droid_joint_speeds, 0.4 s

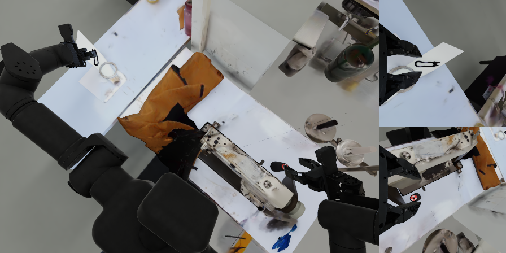R joints -61 -71 47 -121 -34 74 62, 441 -265 255, 13 38 -92, 89 -46 -6, 63. L joints 0 105 -53 -77 144 12 11, 257 796 95, 29 41 -87, 82 -58 0, 41. Camera 169 36 1076, 15 12 -98, 65 -76 0

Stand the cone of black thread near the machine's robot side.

[0.29, 0.03, 0.07, 0.03, 0.05, 0.12, -0.45, 0.42, 0.00, 0.00, 0.00, 0.00, 0.00, 0.00, 0.00, 0.61]
